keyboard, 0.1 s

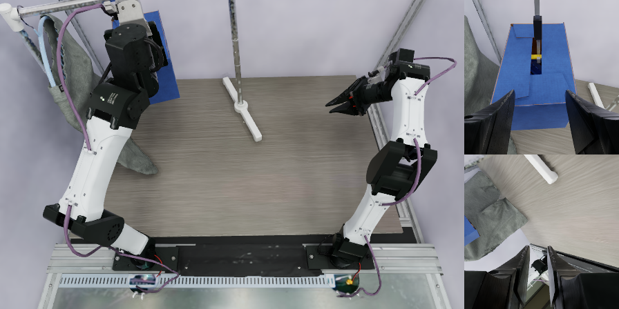R 301 693 576, -60 70 39, 51 71 -49, 20. L -227 455 567, -28 9 96, 96 -1 28, 57. Camera 950, -1 86 51, 100 2 0

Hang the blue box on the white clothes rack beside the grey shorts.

-
